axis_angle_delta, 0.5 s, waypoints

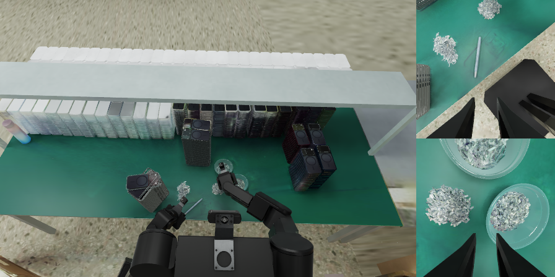R 452 -70 93, 23 -18 -96, 26 -94 24, 25. L 245 173 192, 40 -31 -86, -63 -78 -1, 27. Camera -108 48 1356, 57 0 -82, 2 -100 1

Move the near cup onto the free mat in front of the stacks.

right position: 0.9 -1.0 -4.6; rotation: -0.62 -0.28 -0.73 0.6; gripper: 5.8
left position: 0.0 0.0 0.0; gripper: 2.8
